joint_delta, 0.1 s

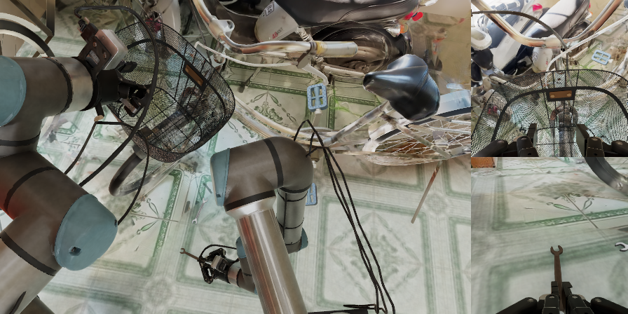R joints 105 -14 121 -58 56 -33, 286 63 22, 39 68 -62, 87 -49 1, 8. L joints 50 -112 112 -136 -82 -159, 489 123 805, 63 -34 -69, -71 -61 -35, 50. Camera 57 -24 1304, 45 -4 -89, -6 -100 2

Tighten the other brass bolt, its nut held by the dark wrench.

R501509494499501501492 L500500500500500500501
